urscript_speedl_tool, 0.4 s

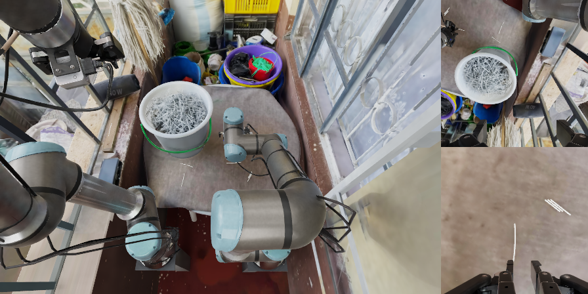R 43 971 536, 0 100 0, 9 0 -100, 25. L -281 346 412, -16 87 47, -94 0 -33, 87. Camera 1064, -1 86 52, 100 1 0

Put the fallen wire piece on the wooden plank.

speedl(in_tool([0.004, 0.000, 0.029, 0.00, -0.01, 0.00]), a=5) # right
rq_move(181) # right
speedl(in_tool([0.000, 0.000, 0.000, 0.00, 0.00, 0.00]), a=5) # left
rq_move(1) # left
